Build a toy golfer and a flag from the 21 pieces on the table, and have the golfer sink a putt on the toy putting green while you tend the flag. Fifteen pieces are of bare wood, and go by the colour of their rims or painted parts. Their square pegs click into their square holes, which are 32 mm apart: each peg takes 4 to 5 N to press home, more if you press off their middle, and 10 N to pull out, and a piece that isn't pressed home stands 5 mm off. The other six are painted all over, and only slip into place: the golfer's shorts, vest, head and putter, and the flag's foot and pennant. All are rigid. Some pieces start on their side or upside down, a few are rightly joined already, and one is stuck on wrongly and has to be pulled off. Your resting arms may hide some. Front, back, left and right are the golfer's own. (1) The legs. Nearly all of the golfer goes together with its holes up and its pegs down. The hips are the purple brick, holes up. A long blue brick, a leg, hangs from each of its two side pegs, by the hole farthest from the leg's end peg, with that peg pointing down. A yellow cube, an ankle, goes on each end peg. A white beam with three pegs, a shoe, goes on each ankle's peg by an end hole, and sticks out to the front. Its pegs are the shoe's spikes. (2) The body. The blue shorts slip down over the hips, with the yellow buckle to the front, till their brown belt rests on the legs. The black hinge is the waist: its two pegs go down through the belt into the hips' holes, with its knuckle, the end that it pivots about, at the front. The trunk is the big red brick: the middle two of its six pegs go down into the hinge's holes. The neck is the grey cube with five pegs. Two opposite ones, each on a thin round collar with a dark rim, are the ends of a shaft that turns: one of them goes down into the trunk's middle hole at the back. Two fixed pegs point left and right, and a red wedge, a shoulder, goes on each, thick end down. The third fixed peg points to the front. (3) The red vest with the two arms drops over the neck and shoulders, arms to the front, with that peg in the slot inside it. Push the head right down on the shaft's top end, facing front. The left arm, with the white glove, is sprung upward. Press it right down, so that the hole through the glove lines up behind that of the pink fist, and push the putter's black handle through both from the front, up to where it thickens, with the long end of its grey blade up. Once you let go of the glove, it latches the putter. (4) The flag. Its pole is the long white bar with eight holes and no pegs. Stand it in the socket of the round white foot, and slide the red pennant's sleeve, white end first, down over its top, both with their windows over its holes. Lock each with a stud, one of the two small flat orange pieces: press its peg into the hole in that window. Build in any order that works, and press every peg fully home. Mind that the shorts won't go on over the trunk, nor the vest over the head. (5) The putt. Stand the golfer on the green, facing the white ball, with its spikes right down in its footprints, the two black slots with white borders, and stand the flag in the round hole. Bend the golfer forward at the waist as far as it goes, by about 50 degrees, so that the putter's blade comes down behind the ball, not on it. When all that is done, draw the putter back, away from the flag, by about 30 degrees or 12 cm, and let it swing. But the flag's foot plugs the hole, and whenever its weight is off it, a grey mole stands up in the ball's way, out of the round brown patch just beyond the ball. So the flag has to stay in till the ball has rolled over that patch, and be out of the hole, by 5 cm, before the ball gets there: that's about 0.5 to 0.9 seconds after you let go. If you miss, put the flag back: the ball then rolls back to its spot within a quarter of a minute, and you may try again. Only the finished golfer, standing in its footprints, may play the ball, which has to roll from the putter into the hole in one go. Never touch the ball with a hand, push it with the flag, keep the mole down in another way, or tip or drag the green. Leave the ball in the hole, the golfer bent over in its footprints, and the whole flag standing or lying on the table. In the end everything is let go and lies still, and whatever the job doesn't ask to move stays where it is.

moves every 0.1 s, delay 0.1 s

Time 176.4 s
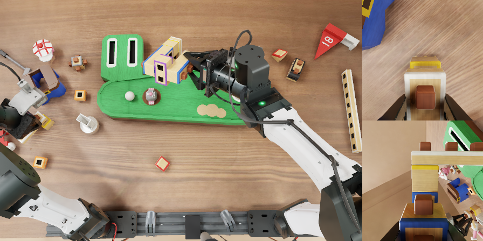C573 R501669342423532556499586450031 L394713315518597518580497440031

L501497502
L501497502
L500497502
L500497503
L500497502
L501497502
L500497502
L500497502
L500496502
L500496502
L500496502
L500496502
L500496502
L500496502
L500497502
L500497502
L499497502
L499497501
L499497501
L499497501
L499497501
L499497501
L499497501
L499498501
L500499501
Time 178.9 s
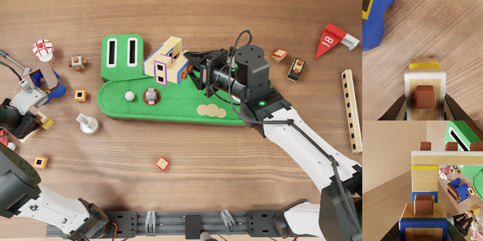C573 R501669342423532556499586450031 L394713315518597518580496440031

hold
hold
hold
hold
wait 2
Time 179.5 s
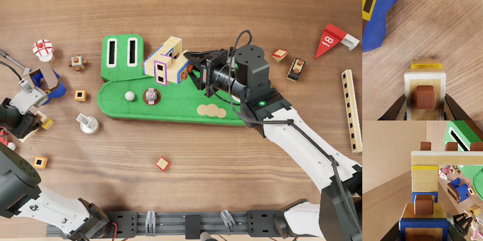C573 R501669342423532556499586450031 L394713315517597519580497440031

hold
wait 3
L501502498499500499490
L502504496
L502505495498500499490
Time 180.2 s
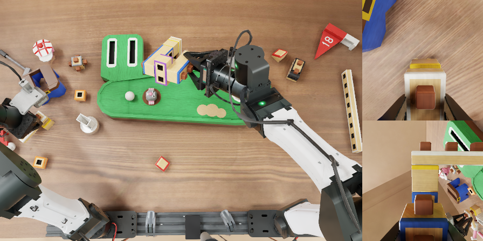C573 R501669342423532556499586450031 L395713315517597519580497440031

L501506497
L500507498
L500507498
L501506497
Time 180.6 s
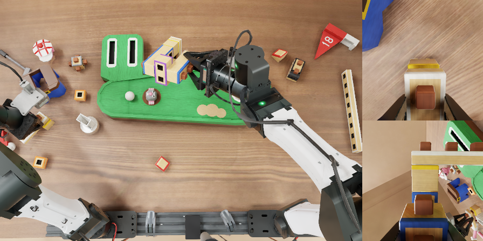C573 R501669342423532556499586450031 L395714315517597518580497440031

L501504498
L501504498
L501504498
L500504499
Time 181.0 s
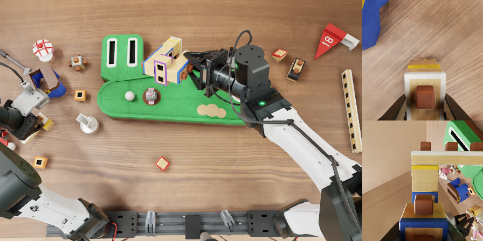C573 R501669342423532556499586450031 L395714314518597518580497440031

L500503499
L500503499
L500503499
L500503499
L500503499
L500503499
L500503499
L500503499
L500503500
L500503499
L500503499
L500503500
L500503500
L500503499
L500503500
L500503500
L500503500
L500503500
L500503500
L500505499
L500507498
L501509496498500500490
L502512494496500500490
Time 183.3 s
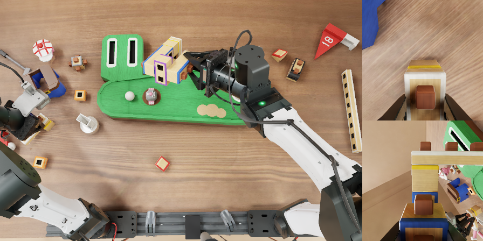C573 R501669342423532556499586450031 L395715314518597518580496440031

L502514491495500499490
L502516489493500499490
L502516489493500499490
L503518487492500499490
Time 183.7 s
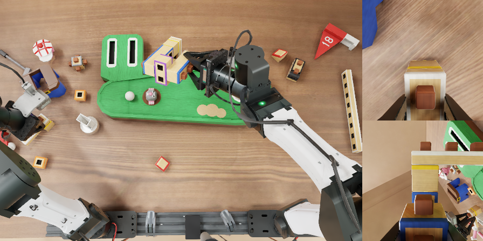C573 R501669342423532556499586450031 L395716314518597518580496440031

L504522484491500499490
L504525482490500499490
L505528480489500499490
L506529478487500498490
L500500500500500500490
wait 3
L499501499499500500526
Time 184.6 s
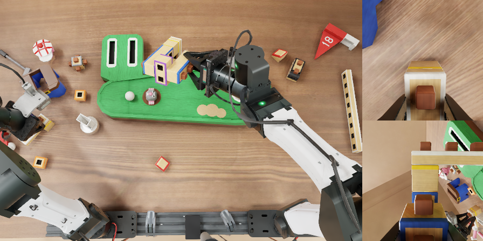C573 R501669342423532556499586450031 L395716314517597518580497440031

L500501499499500500526
L500501499499500500516
hold
hold
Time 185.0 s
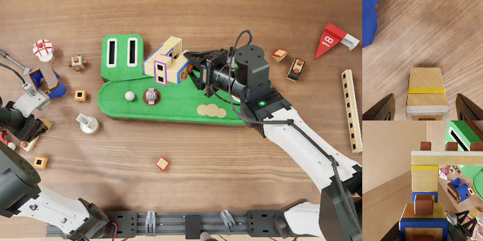C573 R501669342423532556499586450031 L395716314517597517580497440055

hold
L493480500502499502500
L486460500504498504500
L484455503505494504500
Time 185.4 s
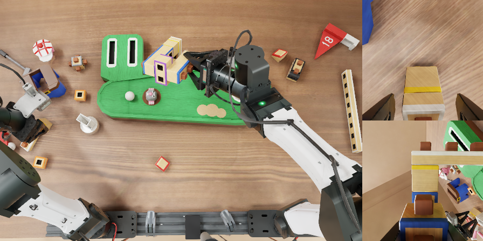C573 R501669342423532556499586450031 L396715313519597514580493441055

L483456504506491505500
L489467502504485502500
L493477502502480499500
L494483502501476498506
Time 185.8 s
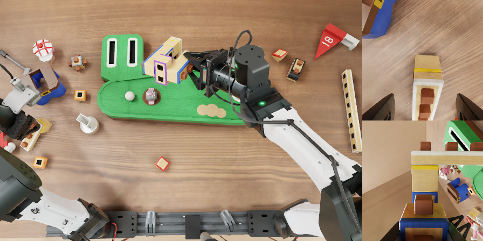C573 R501669342423532556499586450031 L393707313517597517585495447055

L495484503501473497506
L495485503501472496507
L496485503501471496500
L497486502501471496500
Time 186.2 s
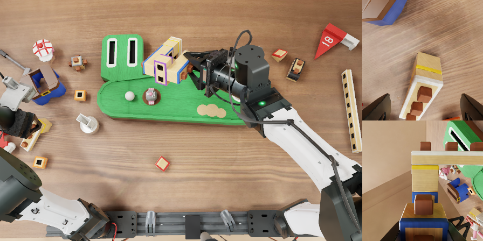C573 R501669342423532556499586450031 L393707313517597517595488473065

L498487502501470496500
L498487501501470496500
L499488499500470495500
L500489499500470495500
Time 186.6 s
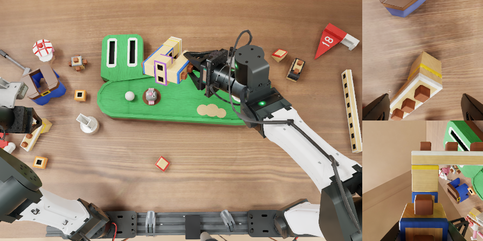C573 R501669342423532556499586450031 L393707313517597518599483500065

L500491499499470495500
L500491498499471495500
L500490499499471496500
L500490499500470496500
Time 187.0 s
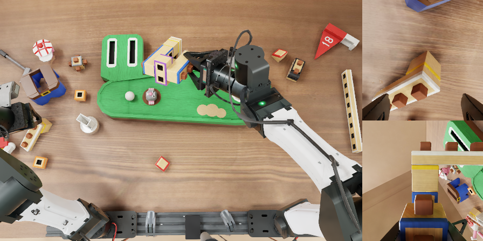C573 R501669342423532556499586450031 L393707312517597517595479524065

L499489499500470496500
L498488500500470497500
L497488500500470497500
L497488500500470497500
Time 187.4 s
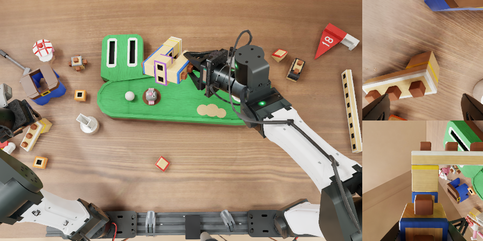C573 R501669342423532556499586450031 L393707312516597518583477550065

L497488499500471497500
L496489499500471497500
L496489499499470497500
L496489498499470497500
